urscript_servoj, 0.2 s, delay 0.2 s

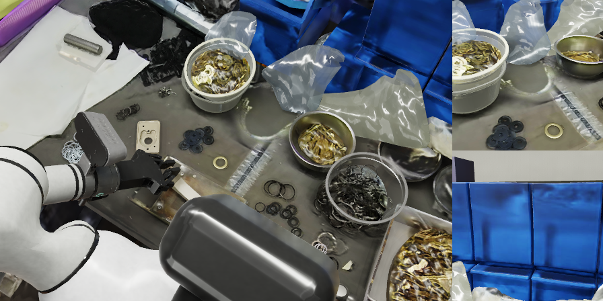R joints -9 122 -56 -105 -103 -59 117, 426 -321 196, 93 25 -25, 27 -96 2, 64. L joints 44 -116 82 122 107 60 -121, 264 261 85, 73 -31 -61, -39 -92 0, 14. Camera -49 -70 919, 42 28 -87, 55 -83 0
servoj([-0.1617, 2.1350, -0.9728, -1.8325, -1.8040, -1.0369, 2.0477]) # right
rq_move(0) # right
servoj([0.7674, -2.0159, 1.4264, 2.1325, 1.8755, 1.0491, -2.1151]) # left
rq_move(198) # left

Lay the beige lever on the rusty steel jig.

servoj([0.7885, -1.9747, 1.5245, 2.1094, 1.8708, 0.9472, -2.0996]) # left
rq_move(255) # left
